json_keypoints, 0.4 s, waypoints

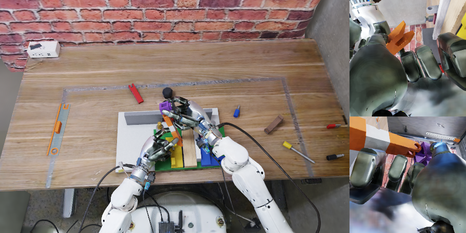R 500 31 278, 23 88 42, -89 2 45, 30, tips 41 -141 240, 42 -183 241, 32 -140 150, 53 -143 142, 67 -149 120. L 442 -5 171, 24 -87 44, 88 0 -48, 27, tips -6 148 237, -7 189 237, 4 149 142, 22 154 132, 41 162 118. Camera 0 22 1123, 48 -2 -88, -5 -100 0
{"right": {"points": [472.9, -74.3, 228.1, 522.4, 30.8, 267.1, 477.5, 31.7, 289.5], "thumb": [41.2, -140.9, 239.6], "index": [42.1, -183.2, 241.1], "middle": [31.6, -140.3, 150.0], "ring": [53.2, -143.4, 142.3], "little": [67.0, -149.2, 119.7]}, "left": {"points": [413.5, 99.5, 118.7, 462.8, -4.6, 159.8, 421.4, -4.6, 182.3], "thumb": [-6.0, 148.3, 236.9], "index": [-7.2, 189.2, 236.8], "middle": [4.1, 149.1, 142.0], "ring": [22.1, 153.6, 132.4], "little": [40.8, 162.1, 118.0]}}

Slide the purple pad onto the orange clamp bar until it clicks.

{"right": {"points": [471.9, -74.0, 227.4, 507.3, 32.3, 271.5, 489.4, 32.7, 280.4], "thumb": [41.1, -140.3, 239.8]}, "left": {"points": [414.6, 100.3, 119.6, 451.8, -3.7, 167.5, 434.2, -3.7, 177.0], "thumb": [-6.3, 147.5, 237.2], "index": [-7.1, 189.0, 236.8], "ring": [22.1, 153.5, 132.5]}}
